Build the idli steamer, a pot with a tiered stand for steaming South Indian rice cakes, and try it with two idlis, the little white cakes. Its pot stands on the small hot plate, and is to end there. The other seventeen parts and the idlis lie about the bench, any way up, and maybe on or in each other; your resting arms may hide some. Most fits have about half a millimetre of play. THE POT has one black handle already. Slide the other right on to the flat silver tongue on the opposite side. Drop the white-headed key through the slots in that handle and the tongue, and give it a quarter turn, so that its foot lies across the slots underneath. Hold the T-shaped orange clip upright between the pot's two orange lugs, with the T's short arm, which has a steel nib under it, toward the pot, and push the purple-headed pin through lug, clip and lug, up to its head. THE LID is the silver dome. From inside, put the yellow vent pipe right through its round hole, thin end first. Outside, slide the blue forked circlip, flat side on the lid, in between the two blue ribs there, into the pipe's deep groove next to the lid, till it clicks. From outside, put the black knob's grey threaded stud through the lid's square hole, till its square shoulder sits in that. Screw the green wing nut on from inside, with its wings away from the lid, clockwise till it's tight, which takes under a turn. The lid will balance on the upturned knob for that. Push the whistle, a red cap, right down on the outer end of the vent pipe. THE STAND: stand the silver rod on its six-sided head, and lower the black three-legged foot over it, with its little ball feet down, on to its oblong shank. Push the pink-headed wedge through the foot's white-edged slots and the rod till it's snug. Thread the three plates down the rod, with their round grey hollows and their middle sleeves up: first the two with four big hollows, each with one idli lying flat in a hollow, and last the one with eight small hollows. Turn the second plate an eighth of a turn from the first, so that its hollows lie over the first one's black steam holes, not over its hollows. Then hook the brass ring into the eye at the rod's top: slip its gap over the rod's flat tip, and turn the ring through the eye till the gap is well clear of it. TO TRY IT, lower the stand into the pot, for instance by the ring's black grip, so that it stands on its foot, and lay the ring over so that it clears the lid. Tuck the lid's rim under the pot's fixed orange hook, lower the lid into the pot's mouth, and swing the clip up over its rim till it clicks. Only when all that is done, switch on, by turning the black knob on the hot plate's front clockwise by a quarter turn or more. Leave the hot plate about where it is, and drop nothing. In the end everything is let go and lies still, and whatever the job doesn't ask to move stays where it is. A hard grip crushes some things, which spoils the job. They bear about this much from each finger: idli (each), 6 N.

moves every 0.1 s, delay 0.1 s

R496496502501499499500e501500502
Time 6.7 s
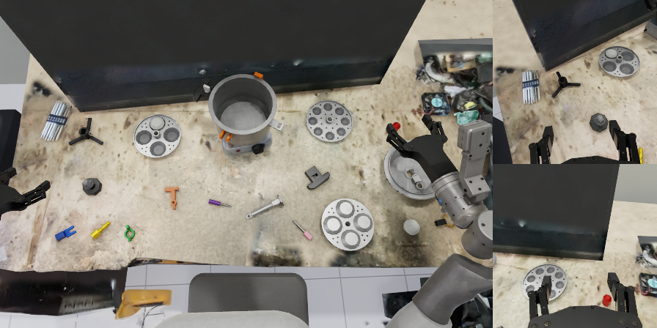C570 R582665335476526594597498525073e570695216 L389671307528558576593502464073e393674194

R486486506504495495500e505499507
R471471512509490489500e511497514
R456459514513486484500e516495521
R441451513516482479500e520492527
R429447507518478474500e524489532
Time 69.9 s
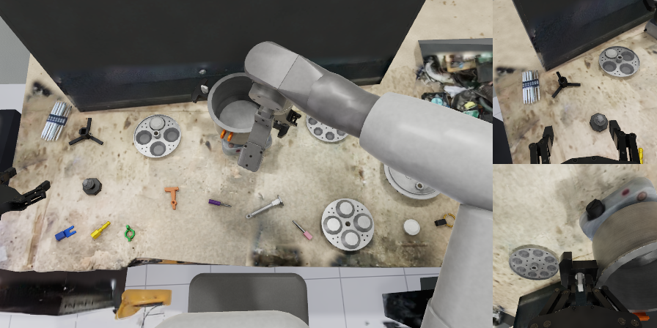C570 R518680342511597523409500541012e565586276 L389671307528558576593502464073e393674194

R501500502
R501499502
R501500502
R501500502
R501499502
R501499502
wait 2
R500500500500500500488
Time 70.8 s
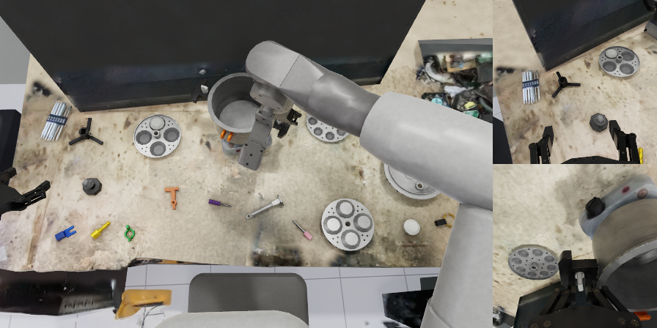C570 R518680343511597523409500542012e565587276 L389671307528558576593502464073e393674194

R500500500500500500488
R500500500500500500495
R500500500500500500495
R500500500500500500495
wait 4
R500500500500498500495
R500500500500495500495
R500500500500489500495
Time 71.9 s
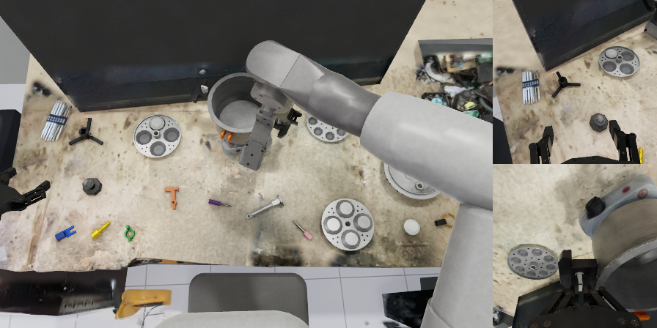C570 R519680343510597524408500539006e565587276 L389671307528558576593502464073e393674194

R499501498500484500495
R499501498500483500495
R499500497499482500495
R499500497499481500495e516507500
R499500497500481500495e517509501
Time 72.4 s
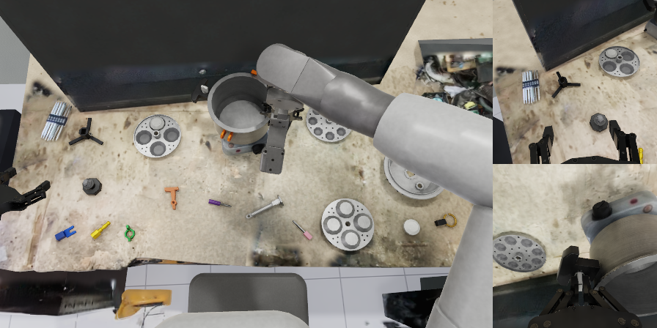C570 R519680344503597526400500509006e570587275 L389671307528558576593502464073e393674194

R498501497499481501495
R498501497499481500495
R499501498499481500495
R499500498500481500495
R498500497500482500495
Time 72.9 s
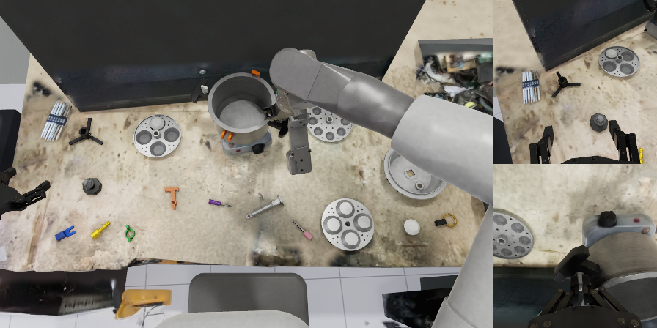C570 R518680344493597525403500474006e576590276 L389671307528558576593502464073e393674194

R498501497499482500495
R498501497499481501495
R499500498499482501495
R499500498499482501495
R499500498499482500495
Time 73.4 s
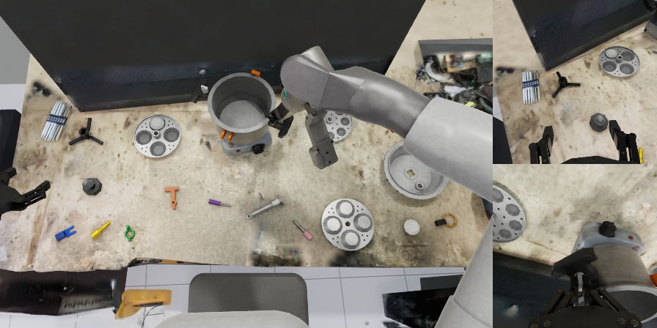C570 R518680344486597522418501442006e581595276 L389671307528558576593502464073e393674194

R499500498499482501495e502502500
R499500499499482501495e499495499
R500499499500482500495
R499500499500482499495
R499500499500483500495e490487498
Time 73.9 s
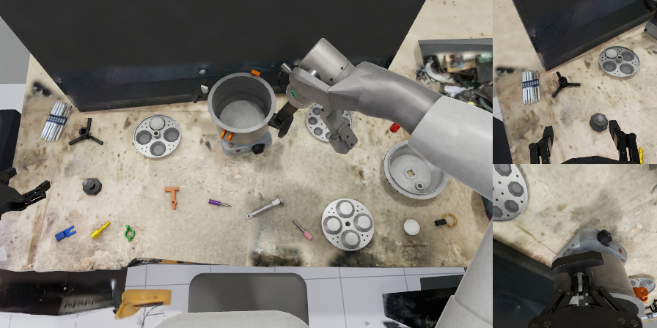C570 R518680343479597515442500418005e582596276 L389671307528558576593502464073e393674194

R499499499500484500495e487484497
R500499500500488499495
R500500500500492499495
R500500500500496499495
hold
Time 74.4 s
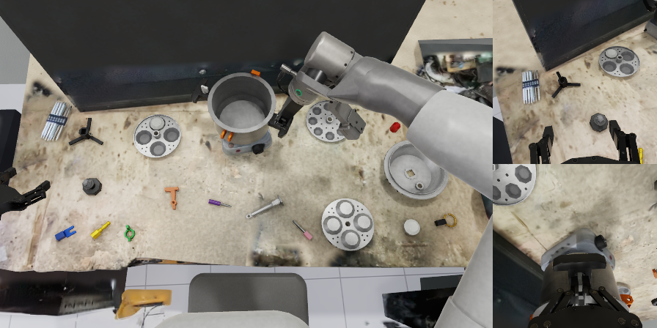C570 R518680343476597511458500409005e579592276 L389671307528558576593502464073e393674194

hold
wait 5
R500499500500500500514
R500500500500500500509
R500500500500500500506
hold
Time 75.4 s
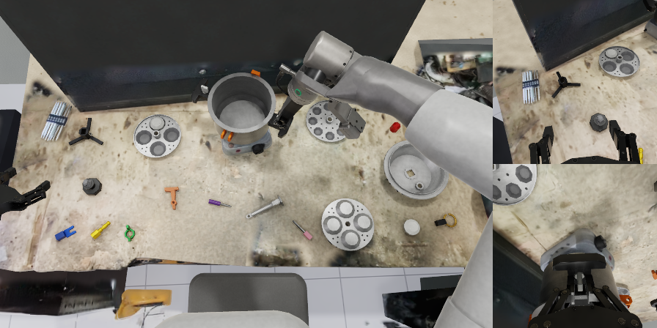C570 R518680343477597510459500409014e578592275 L389671307528558576593502464073e393674194

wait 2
R501496500
R502493499
R503487499
R505482498
R504485499
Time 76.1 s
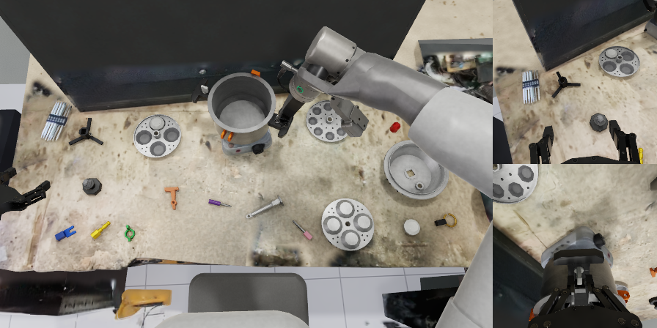C570 R519675343477597510459500409014e578590275 L389671307528558576593502464073e393674194

R503490499
R502496498
R501498499
hold
hold
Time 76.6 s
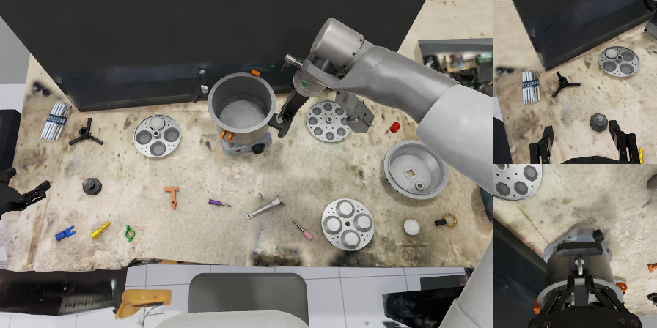C570 R519673343477597511458500409014e579588273 L389671307528558576593502464073e393674194

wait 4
L501500501e500500501
L505500503501502500500e500501503
L510500507501504501500e499502506
L516500511502506502500e499502509
L522499514503508502500e499503512
L526498517503509503500e499504515
L531497519504511504500e498503518
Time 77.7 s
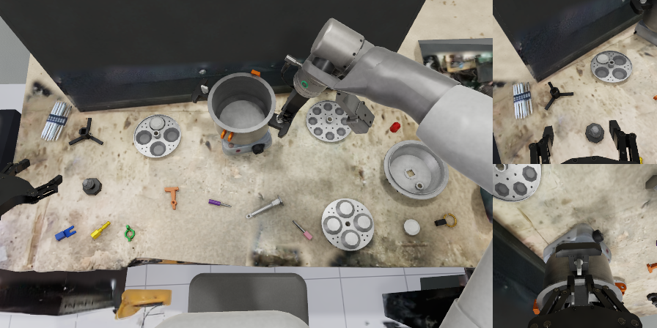C570 R519673342477597510458500409014e579588273 L397671313534557575589506455073e392675199

L538496520505514504500e498503520
L542495520506515505500e498503522
L546494520506516506500e498502525
L549494519507517507500e498501527
L553492517508519508500e498499528
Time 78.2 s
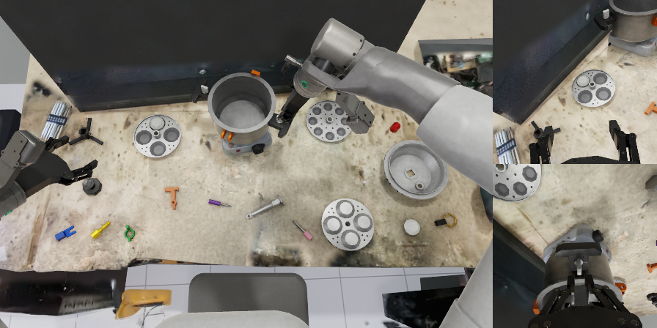C570 R519673342477597510459500409014e579588273 L419669323548553570573521434073e391676210

L556492514508519509500e497497530
L558492512508520510500e497495531
L559492509509521512500e497493532
L558493505510522513500e497491532
L557495501510523513500e498489531
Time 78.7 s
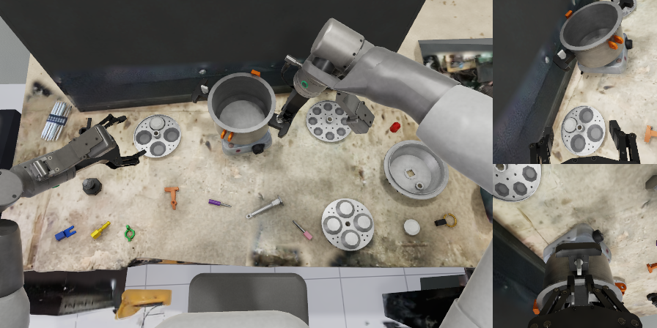C570 R519673342477597510459500409014e579588273 L447666329561554558539543419073e390673225

L555498497510522514500e498487531
L551502494510522515500e497484530
L548504491510522516500e497482529
L542508489510522518500e497480529
L537511486510522518500e497478527
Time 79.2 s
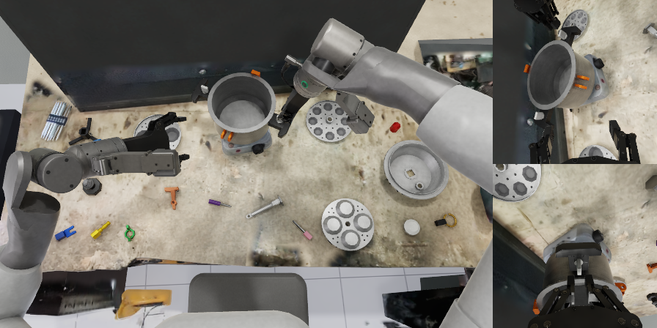C570 R519673342477597510459500409014e579588273 L473667325565563544492562422073e389666240

L531514485509521518500e497476524
L524518486509520519500e497475523
L517520486509520520500e497474520
L509523486508519520500e497473518
L502524487507518520500e497473515
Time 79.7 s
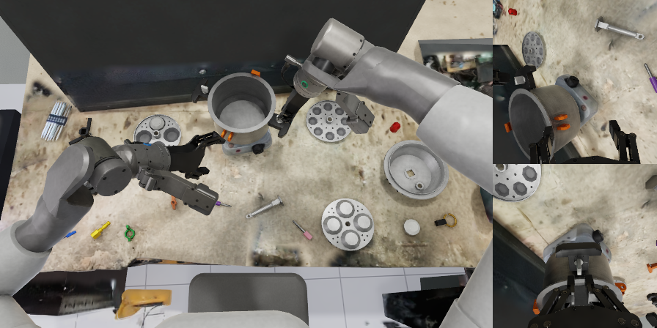C570 R519673342477597510459500409014e579588273 L484677318555577533446563444073e387654250

L496524488506517520500e497473513
L490524490505516520500e497473511
L485524492505514519500e497474508
L480523493504513518500e497475506
L477521494503512518500e497476504
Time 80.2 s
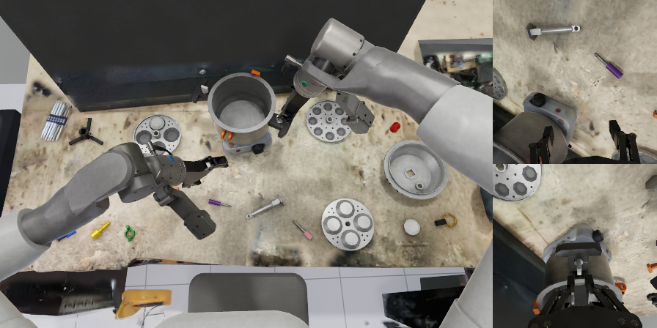C570 R519673342477597510459500409014e579588273 L479690313535590527415542469073e386641255

L474519496503511517500e497477503
L473517496502510516500e497478501
L472515497501508515500e497480500
L472512497501507514500e497482499
L472510498501507512500e497484497
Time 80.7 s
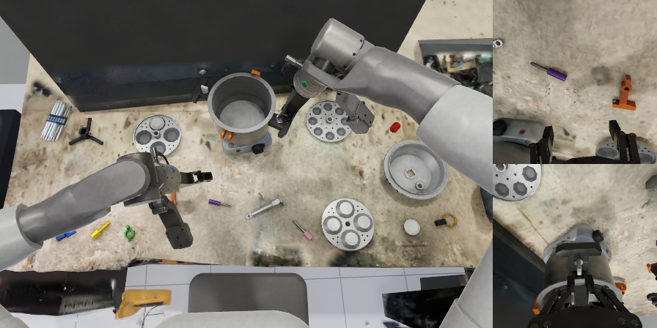C570 R519673342477597510459500409014e579588273 L465699311513596526403517485073e385631256

L474509498500506511500e497486497
L478507498500504509500e498488498
L480505499500503508500e498490498
L484504499500503506500e498492497
L488503499500502504500e499494498
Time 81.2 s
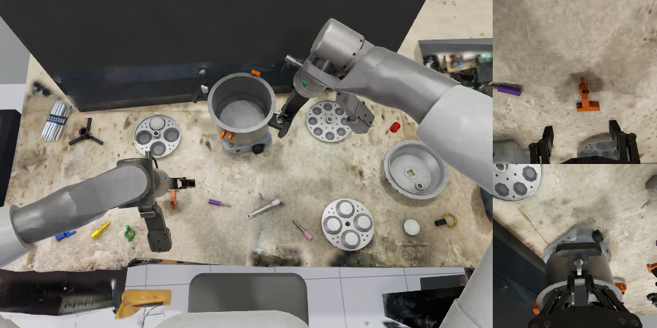C570 R519673342477597510459500409014e579588273 L455702310500597526400502494073e384626255

L493501499e499496499
L498500500e500498500
hold
hold
hold
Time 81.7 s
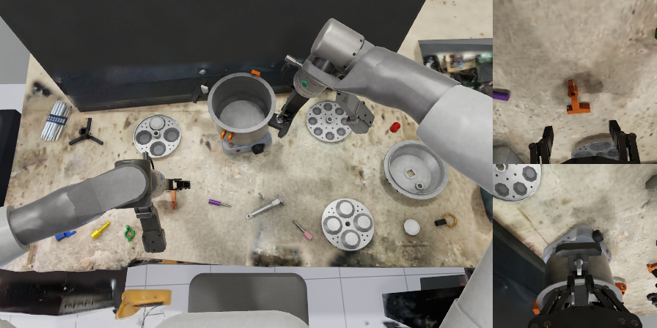C570 R519673342477597510459500409014e579588273 L453702310499597526400501494073e383624255

hold
L500501500500501501474
L500502501500501501474
L500505502500500500483
L499507502e503489504
L499507501e504485504
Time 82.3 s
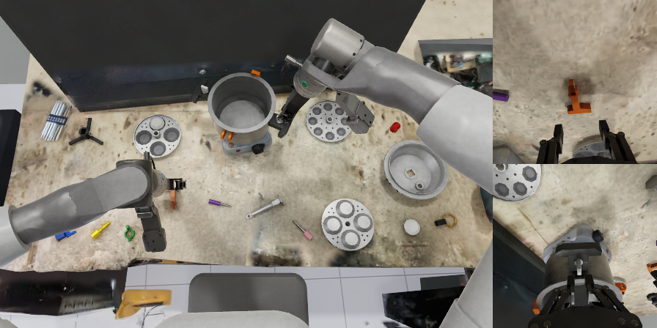C570 R519673342477597510459500409014e579588273 L454704310500597525400501495047e384624255

L498504503
L499505503
L499505502
L499506501e504491504
L500505501e505489505
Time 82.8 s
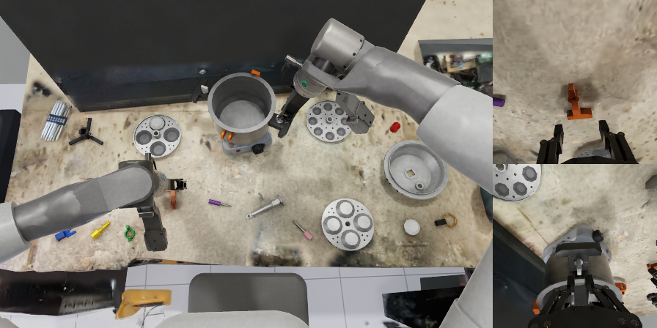C570 R519673342477597510459500409014e579588273 L453707311500597525400501495047e385620257

L498503502
L499503502
L500504502
L500505501e505493504
L499506501e505491505
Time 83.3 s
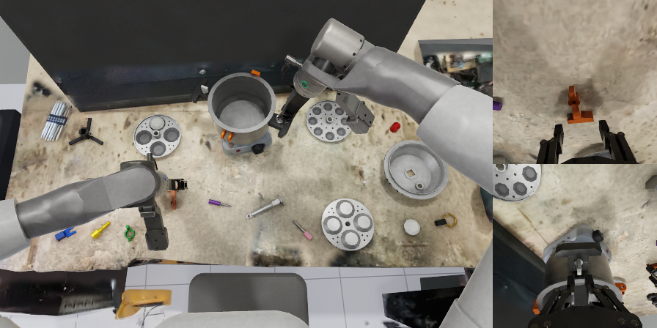C570 R519673342477597510459500409014e579588273 L453709312500597526400501495047e386618258

L498504502
L499503502
L500503502
L499505502
L499505501
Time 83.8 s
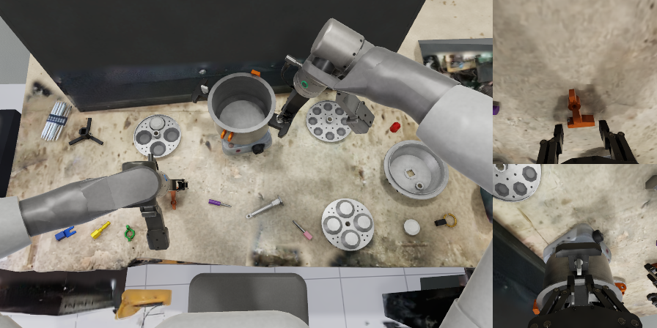C570 R519673342477597510459500409014e579588273 L453710312499597526400501495047e387616259

L499503500e504494503
Le504494503
hold
hold
hold
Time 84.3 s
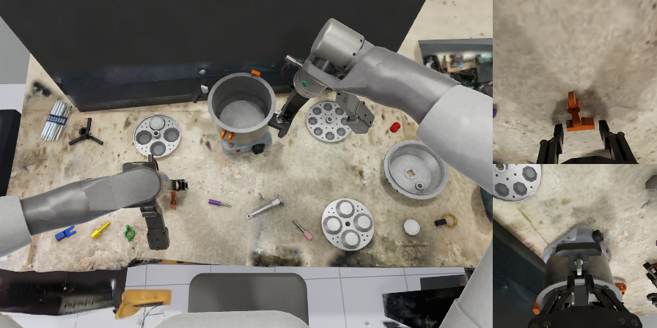C570 R519673342477597510459500409014e579588273 L453711312499597526400500495047e388615260

L500500500499500501460
L500500500499500501460
L500500501500500500466
L500500500500500500468
L500500500500500500468
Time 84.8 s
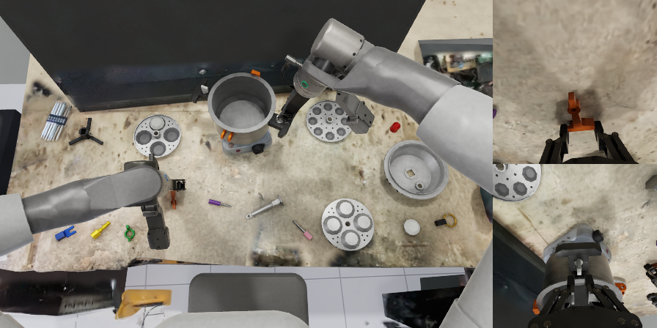C570 R519673342477597510459500409014e579588273 L453711313499597525400500495034e388614260

L500500500500500500468
L500495500
L500491500
L500487500
L500485500
L501484501
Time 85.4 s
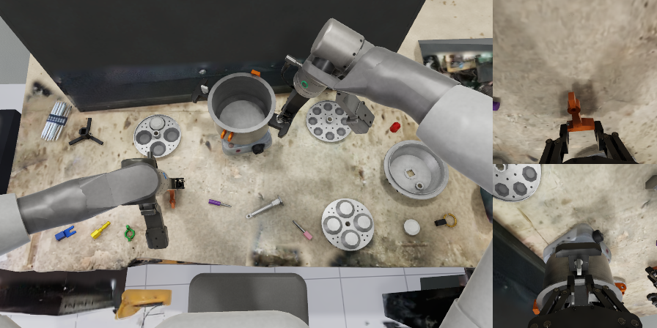C570 R519673342477597510459500409014e579588273 L453707312498597525400500494034e388613259

L501486501e502486497
L500487501e502485497
L500488501
L500493500
L500498499
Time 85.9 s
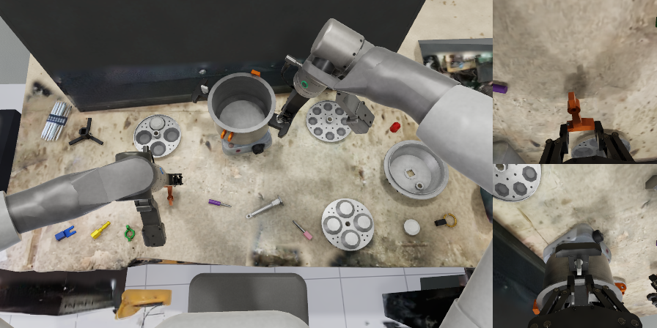C570 R519673342477597510459500409014e579588273 L453701313499597525400500494034e388609258

hold
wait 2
L503500500500503500490
L506500500500506500490
L511500501500509500490
L515501501500511500490
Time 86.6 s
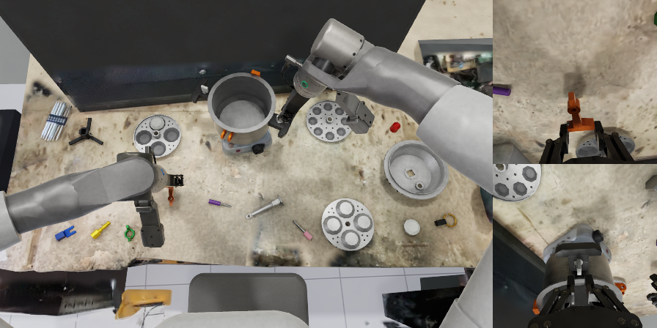C570 R519673342477597510459500409014e579588273 L455701312500597525400500502034e389608258

L514501501500511500490
L514501501500511500490
L515501501500512500490e507495506
L516502501500512499490
L509501501500507500490
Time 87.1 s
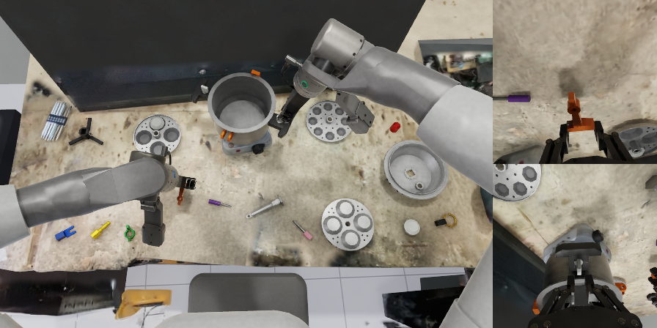C570 R519673342477597510459500409014e579588273 L463702313506597525403500524034e392607261

L508501501500507500490
L513501500500511500490
L515502500500512500490
L510501501500508500490
L510501501499508500490
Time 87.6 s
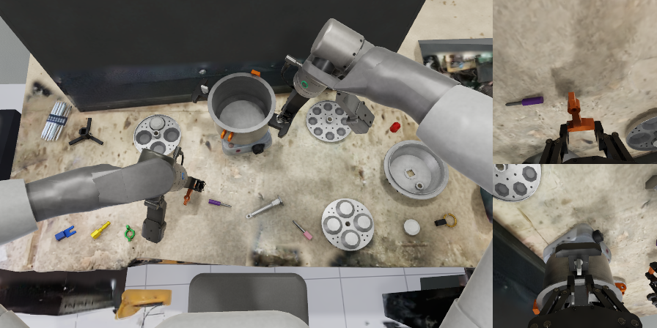C570 R519673342477597510459500409014e579588273 L468702313510597524408500539034e394607264

L514501501499511500490
L516502501500512500490
L510501500500507500490
L510501500500507499490
L513501500500511499490
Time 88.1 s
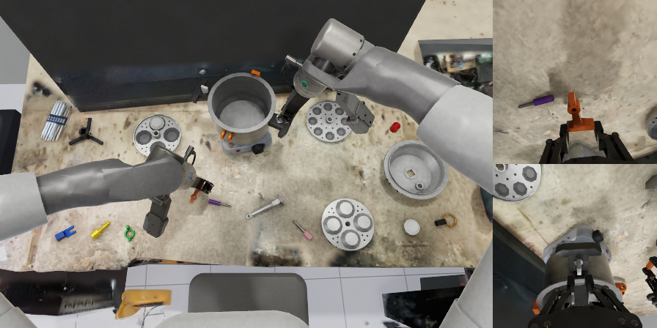C570 R519673342477597510459500409014e579588273 L473702313514597522416500554034e397607267

L515502500499512500490
L510501500499507500490
L510501501500507500490
L513502500500511500490
L516502500500512500490
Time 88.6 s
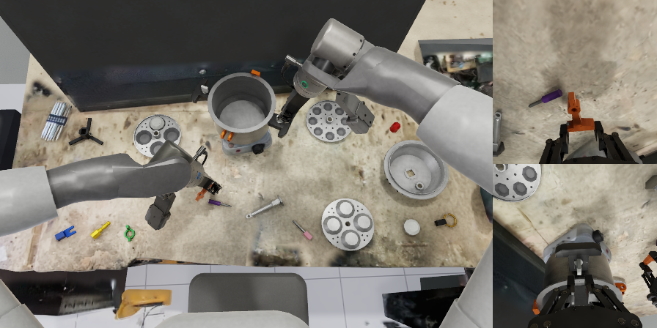C570 R519673342477597510459500409014e579588273 L479703313517597519427500569034e400608269

L511501500500507500490
L511501500499508500490
L513501500499511500490
L515502500500512499490
L510501500500507499490e510493504
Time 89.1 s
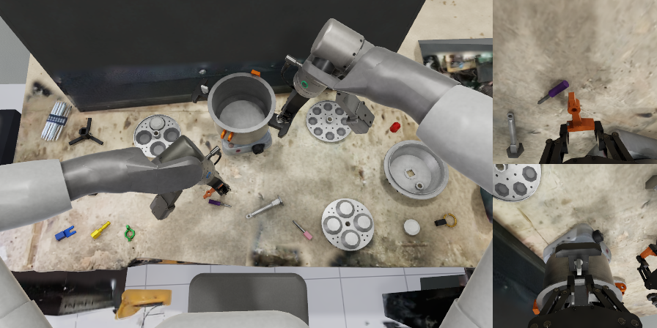C570 R519673342477597510459500409014e579588273 L486703313520597516442499581034e404609273

L510502499499507500490e513490505
L512501502500511501490
L514501501500512500490
L510501500500507500490
L510501500499507500490e514491504
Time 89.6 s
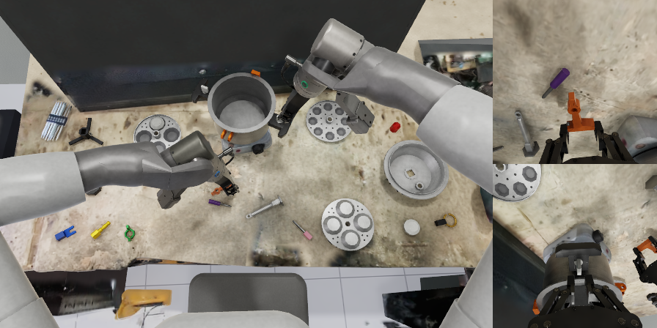C570 R519673342477597510459500409014e579588273 L491704313522597512455499589034e409607275

L513501500499511500490e518488506
L513501502501512501490
L509501501500507500490
L510501501500507500490
L512501501500510500490
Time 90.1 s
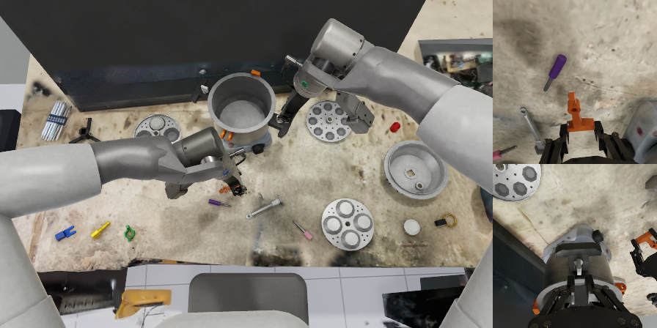C570 R519673342477597510459500409014e579588273 L497704313524597508471500596034e416604278

L514502500500511500490e518492505
L509501501500508500490e514493503
L507501502500507501490
L509501502500507500490
L510502501500508500490
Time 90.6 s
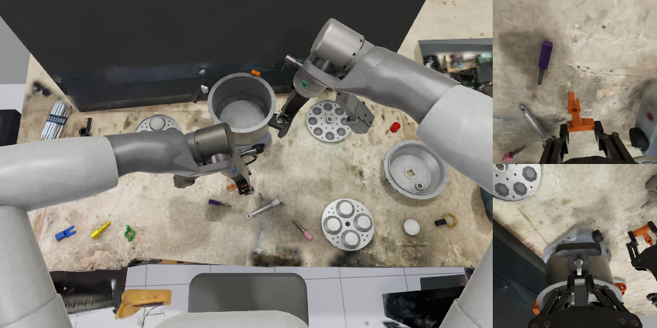C570 R519673342477597510459500409014e579588273 L502705313525597503487500599034e422602279

L508502500500507500490
L507502500500506500490
L505503500500504500490
L504505501500503500490
L503506500
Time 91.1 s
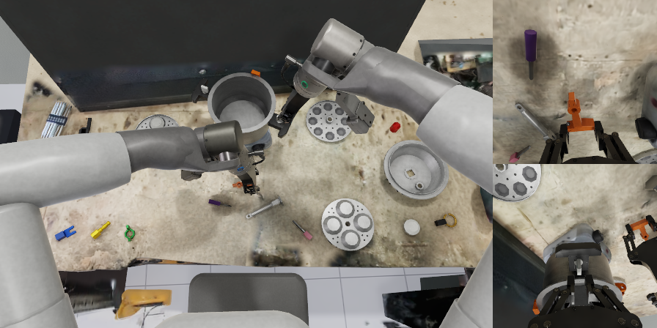C570 R519673342477597510459500409014e579588273 L505706314525597501496500600034e426602281

L502506499499502500490
L502505499
L502505500500502500490
L502504500
L501504499
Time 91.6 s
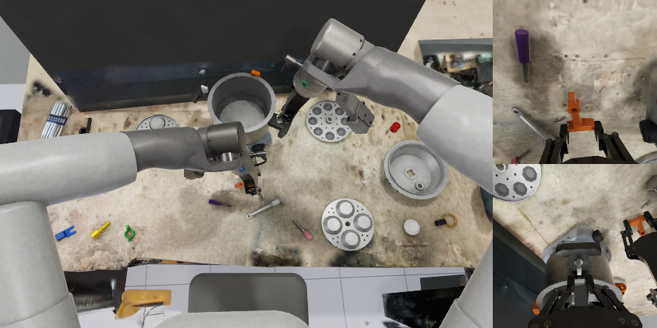C570 R519673342477597510459500409014e579588273 L506708314526597501499500600034e427604281

L501504500
L501505500
L500506500
L500506500
L500505500
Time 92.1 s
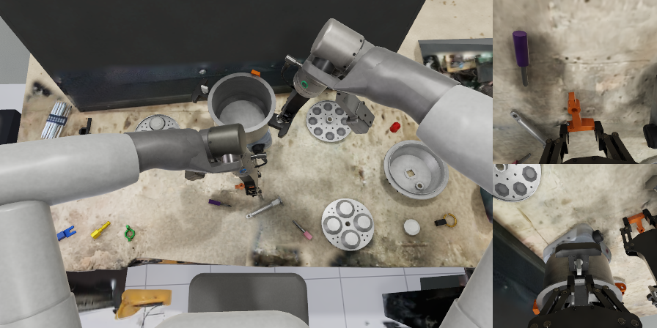C570 R519673342477597510459500409014e579588273 L506710313526597500499500600034e428605282

L500504501
L500504501
L501503500
L501502500
hold
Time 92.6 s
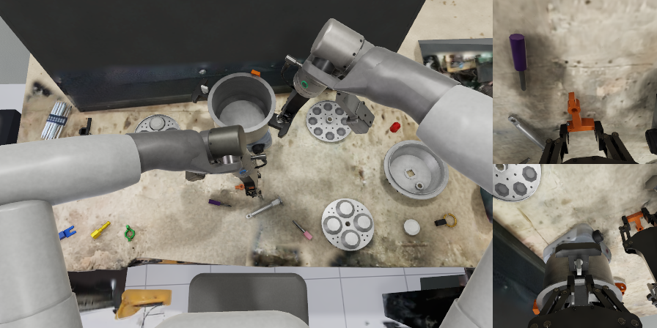C570 R519673342477597510459500409014e579588273 L506711313525597500499500600034e428605282

hold
L500501500500500500514
L500501500500500500509
L500501500500501500507
hold
hold
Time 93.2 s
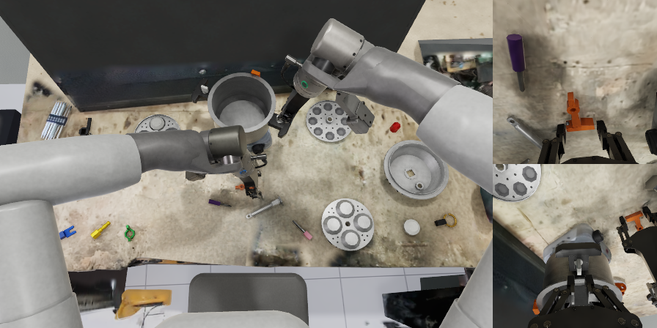C570 R519673342477597510459500409014e579588273 L506711314525597500500500600042e428605282

hold
L499496500
L498493500
L497488501
L496486500
L497486500
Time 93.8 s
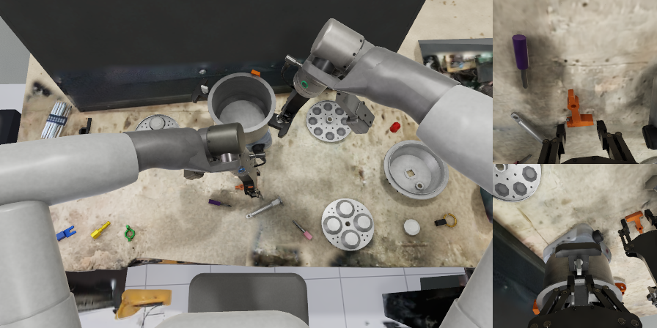C570 R519673342477597510459500409014e579588273 L505708314525597500500500600042e427603281

L498489500
L498490500
L499494500
L500497500
hold
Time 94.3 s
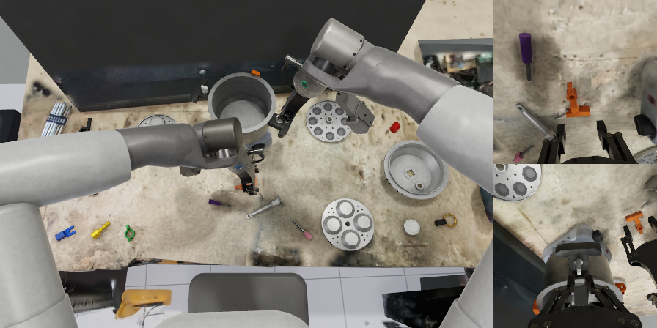C570 R519673342477597510459500409014e579588273 L505704314525597500500500600042e426601280

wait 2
L499499499499497500500
L498499499499494500500
L496500499500489500500
L495500498499485500500
L495500497498483500481
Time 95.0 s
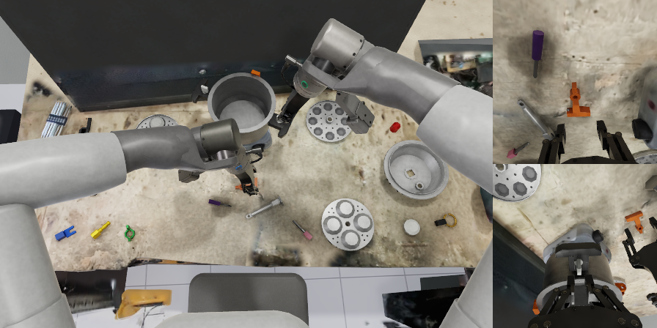C570 R519673342477597510459500409014e579588273 L503704313525597503484501599042e423602280

L495500497499482500481
L494501496499482501488
L494501496498482501500e496497497
L494501497499482500500e498492497
L492500500500482501500
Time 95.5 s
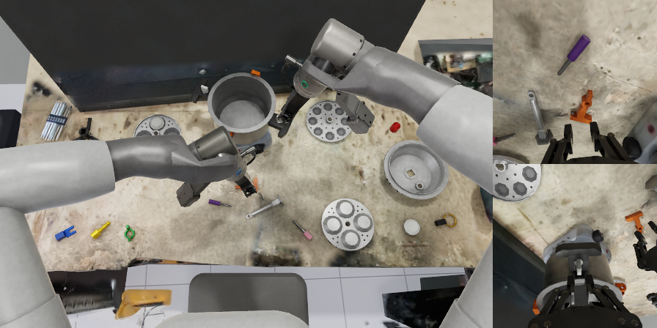C570 R519673342477597510459500409014e579588273 L501704312523597508451504587024e419603279

L492500499499482501500
L493500499499481501500
L492500499499481501500
L492500499500482501500
L493500499500482501500
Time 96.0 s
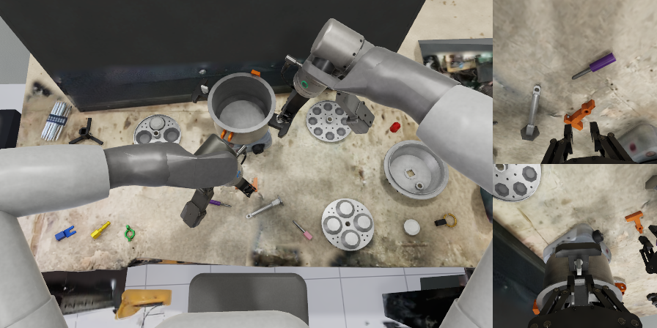C570 R519673342477597510459500409014e579588273 L498704311519597513424506565024e419600277

L493500498499482501500
L493500498499482501500
L492500498499482501500
L492500498499481501500
L493500498499481500500e497503500
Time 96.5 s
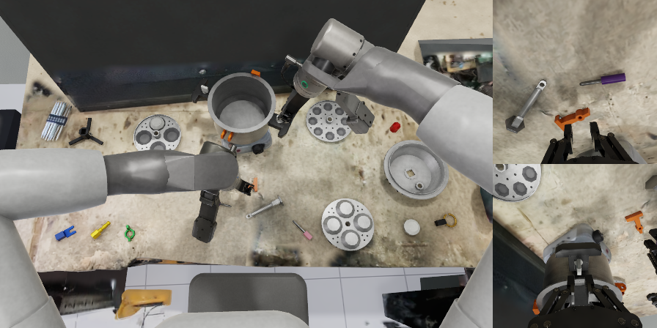C570 R519673342477597510459500409014e579588273 L494703309513598515406507534024e419598276

L493501498499482500500e497504501
L494501496498482500500
L494500497498482501500
L494500497499481501500
L494501497499481501500
